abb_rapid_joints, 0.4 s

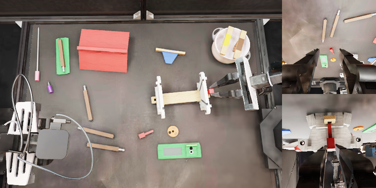R joints -60 -11 65 79 43 50, 143 -220 78, -7 75 -65, -100 -8 1, 13. L joints -3 -27 33 3 68 -2, -2 202 212, -1 -31 -95, 100 -1 0, 35. Camera 4 -1 705, 20 1 -98, -1 -100 -1
T_ROB_R: MoveAbsJ [-59.9,-11.3,64.8,79.4,43.3,49.5], vmax, fine, tool0;
T_ROB_R: g_MoveTo 12.9;
T_ROB_L: MoveAbsJ [-3.1,-27.1,33.1,3.5,68.0,-2.0], vmax, fine, tool0;
T_ROB_L: g_MoveTo 35.2;

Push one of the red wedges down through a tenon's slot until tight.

T_ROB_R: MoveAbsJ [-60.3,-9.7,65.3,81.2,43.3,46.7], vmax, fine, tool0;
T_ROB_R: g_MoveTo 0.0;
T_ROB_L: g_MoveTo 36.6;
